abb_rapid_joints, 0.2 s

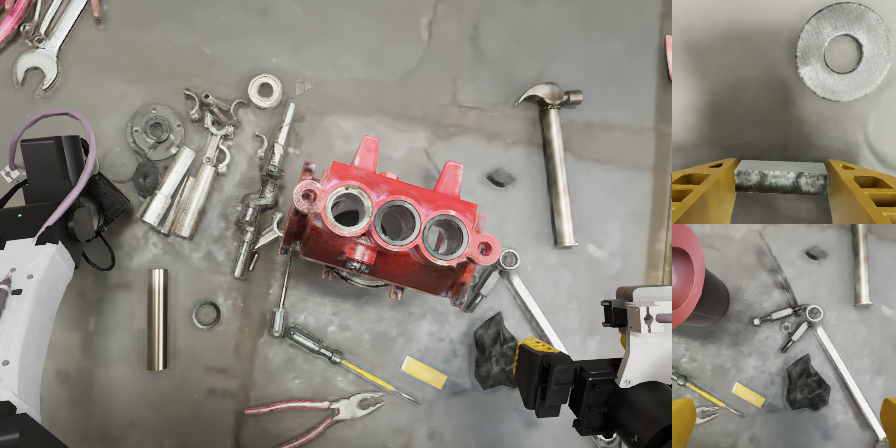R joints -12 77 98 -85 -6 -11, 272 -269 314, 45 2 -89, 2 -100 -1, 94. L joints 7 124 88 -40 -11 -35, 454 316 19, 22 22 -95, 68 -73 -2, 45. Camera 349 9 808, 9 -8 -99, -2 -100 7
T_ROB_R: MoveAbsJ [-11.7,77.0,98.0,-84.7,-6.0,-11.2], vmax, fine, tool0;
T_ROB_R: g_MoveTo 94.0;
T_ROB_L: MoveAbsJ [6.8,124.3,88.4,-39.8,-10.8,-34.9], vmax, fine, tool0;
T_ROB_L: g_MoveTo 45.4;

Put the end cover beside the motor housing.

T_ROB_L: g_MoveTo 59.7;
